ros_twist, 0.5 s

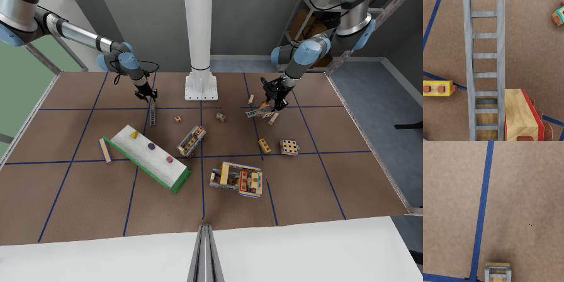R 188 -357 75, -6 -1 -100, -14 99 0, 46. L 386 396 230, 0 0 -100, -94 -34 0, 63. Camera 857 1 809, -41 7 -91, 6 100 5

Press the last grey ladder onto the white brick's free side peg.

right_twist: {linear: {x: -0.010, y: -0.007, z: 0.003}, angular: {x: 0.00, y: 0.03, z: -0.03}}
right_gripper: {position: 0.046}
left_twist: {linear: {x: 0.000, y: 0.000, z: 0.000}, angular: {x: 0.00, y: 0.00, z: 0.00}}
left_gripper: {position: 0.023}
